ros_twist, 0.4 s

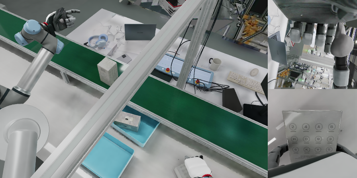R 432 -243 62, -1 0 -100, 55 84 0, 98, tips -28 60 215, -29 180 214, -33 93 138, -54 91 136, -77 93 132. L 718 821 540, 57 -79 22, 82 53 -21, 106, tips 5 64 206, 3 192 204, 21 107 130, 41 110 127, 63 116 119. Camera 19 -113 1278, 48 33 -82, 56 -83 0

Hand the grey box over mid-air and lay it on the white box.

right_twist: {linear: {x: -0.001, y: 0.000, z: 0.042}, angular: {x: 0.00, y: 0.00, z: 0.00}}
right_gripper: {position: 0.106}
right_thumb: {thumb_x: 0.000, thumb_y: 0.000, thumb_z: 0.000}
right_index: {index_x: 0.000, index_y: 0.002, index_z: 0.000}
right_middle: {middle_x: 0.000, middle_y: 0.000, middle_z: 0.000}
right_ring: {ring_x: 0.000, ring_y: 0.000, ring_z: 0.000}
right_little: {little_x: 0.000, little_y: 0.000, little_z: 0.000}
left_twist: {linear: {x: 0.000, y: 0.000, z: 0.000}, angular: {x: 0.00, y: 0.00, z: 0.00}}
left_gripper: {position: 0.106}
left_thumb: {thumb_x: 0.000, thumb_y: 0.000, thumb_z: 0.000}
left_index: {index_x: 0.000, index_y: 0.000, index_z: 0.000}
left_middle: {middle_x: 0.000, middle_y: 0.000, middle_z: 0.000}
left_ring: {ring_x: 0.000, ring_y: 0.000, ring_z: 0.000}
left_little: {little_x: 0.000, little_y: 0.000, little_z: 0.000}
